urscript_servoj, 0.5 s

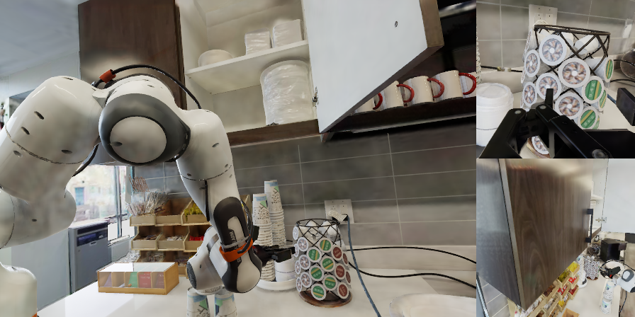R joints -66 51 50 -129 165 115 -38, 685 -126 214, 98 -18 -5, -17 -98 9, 71. Camera 7 -603 471, 71 69 8, 70 -71 -9
servoj([-1.1508, 0.8979, 0.8726, -2.2480, 2.8753, 1.9987, -0.6670])
rq_move(48)

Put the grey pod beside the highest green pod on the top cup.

servoj([-1.0542, 1.0334, 0.8659, -1.9876, 2.8796, 2.1206, -0.7040])
rq_move(47)
